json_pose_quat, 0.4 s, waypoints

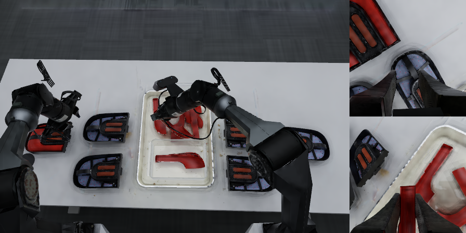R 373 56 100, 11 58 -81, 59 -69 -41, 21. L 344 342 126, 18 -3 -98, 83 -53 17, 32. Camera 1 -2 856, 43 1 -90, 0 -100 -2
{"right": {"position": [0.373, 0.056, 0.100], "rotation": [0.273, -0.908, -0.283, -0.143], "gripper": 0.021}, "left": {"position": [0.344, 0.342, 0.126], "rotation": [0.055, 0.873, 0.479, 0.074], "gripper": 0.032}}

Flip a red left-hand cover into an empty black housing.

{"right": {"position": [0.345, 0.040, 0.115], "rotation": [0.367, -0.926, -0.053, -0.066], "gripper": 0.000}, "left": {"position": [0.333, 0.270, 0.147], "rotation": [0.154, 0.946, 0.262, 0.110]}}
